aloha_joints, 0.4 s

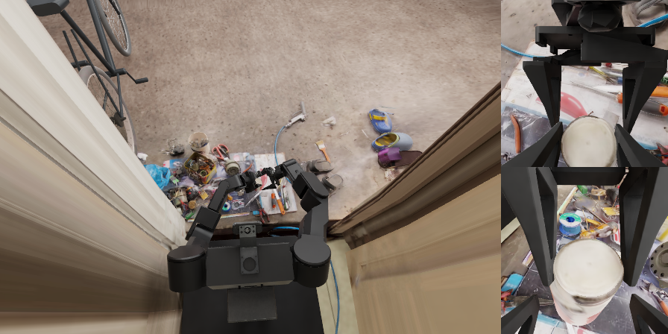R joints -56 17 67 -35 32 62 -67, 495 -89 128, -23 86 -45, 94 32 15, 75. L joints 31 -2 -29 72 13 -46 -45, 487 -72 164, 33 -69 -64, -94 -32 -14, 45. Camera -134 7 1438, 49 -3 -87, -5 -100 0
[0.533, -0.034, -0.507, 1.265, 0.232, -0.796, -0.780, 0.45, -0.979, 0.305, 1.178, -0.610, 0.563, 1.076, -1.175, 0.75]

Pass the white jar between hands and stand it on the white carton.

[0.533, -0.029, -0.508, 1.267, 0.231, -0.795, -0.774, 0.35, -0.947, 0.291, 1.154, -0.609, 0.541, 1.075, -1.144, 0.75]
